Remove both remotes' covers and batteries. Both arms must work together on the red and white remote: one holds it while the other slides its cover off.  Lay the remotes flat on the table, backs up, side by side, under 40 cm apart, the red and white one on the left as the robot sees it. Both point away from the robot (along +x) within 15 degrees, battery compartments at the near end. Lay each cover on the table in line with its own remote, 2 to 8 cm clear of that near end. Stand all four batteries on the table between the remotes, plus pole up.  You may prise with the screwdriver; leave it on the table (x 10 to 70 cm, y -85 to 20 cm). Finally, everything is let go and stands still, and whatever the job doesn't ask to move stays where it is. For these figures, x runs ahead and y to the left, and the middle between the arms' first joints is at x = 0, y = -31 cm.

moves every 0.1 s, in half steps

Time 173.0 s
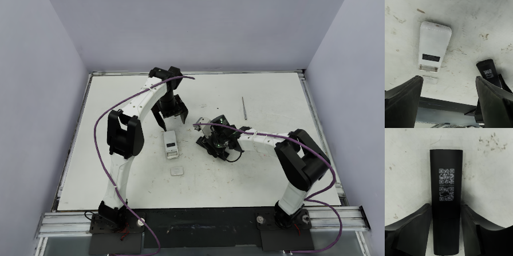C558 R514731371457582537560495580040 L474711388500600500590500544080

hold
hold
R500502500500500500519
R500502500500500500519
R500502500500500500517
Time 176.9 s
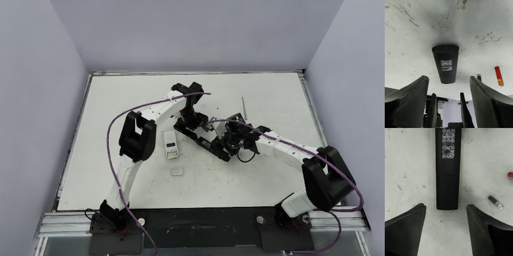C558 R525721363455583533559500581058 L503723380519598490560497580063

L499526490492498502500
L499514495
hold
L502494501
L502494501
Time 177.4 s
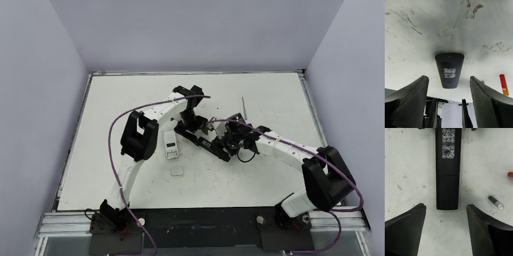C558 R525721363455583533559500581058 L503726379518597487559500581063

L500494500
L500494500
L500494500
L500494500
L500494500
L500494500
L499496502
L500506500
L500516500
L502522501
L502514504
L503512506
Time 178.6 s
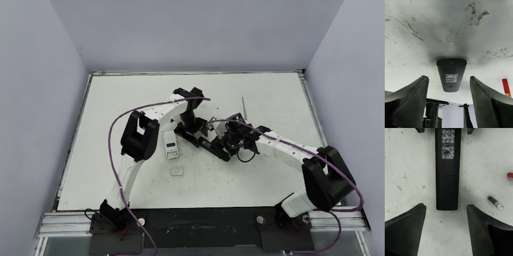C558 R525720363455583533559500581058 L502729379518597486559500581063

L503516506
L502520504
L501524503
L502526501
L502522501
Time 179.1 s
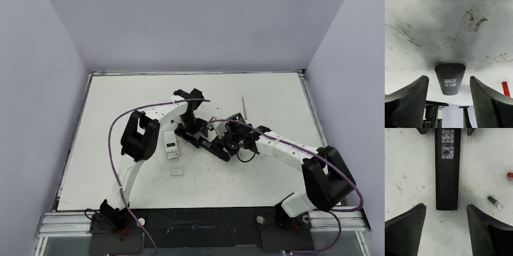C558 R525720363455583533559500581058 L503731379518597487559499581063

L501516503
L501516503
L500516500
L498514499
L498514499
L498514499
L498514499
L498512499
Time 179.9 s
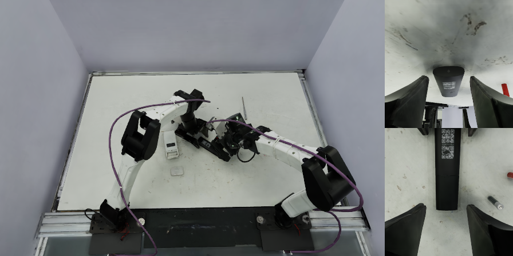C558 R525721363455583533559500581058 L503732379518597487559499581063

L498508499
hold
hold
hold
L500498500500502500462
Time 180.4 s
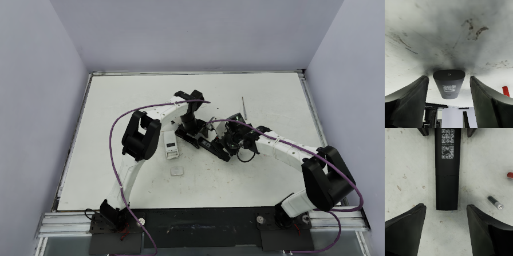C558 R525721363455583533559500581058 L503733379518597487559500581058

L500498500500502500462
L499498502500502500474
L501498503500500500486
L501498503500500500486
L501498503500500500486
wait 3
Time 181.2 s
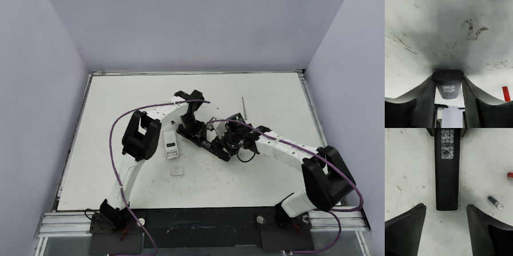C558 R525721363455583533559500581058 L503733379518597487559500581040

hold
hold
hold
R495512504500500500495 L499502502502500501490
R492522507500500500495 L499506502502500504490
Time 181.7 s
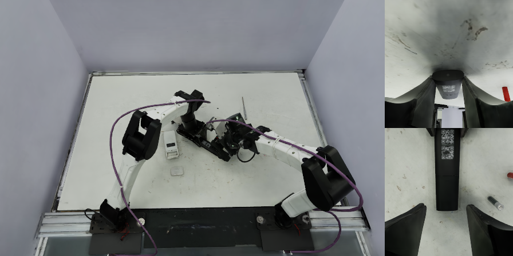C558 R525721363455583533559500581055 L503733379518597487559500581040

R491528508 L500508500
R491528508 L500508500
R491520508 L500508500
R491514508 L500506500
R492508507 L500506500
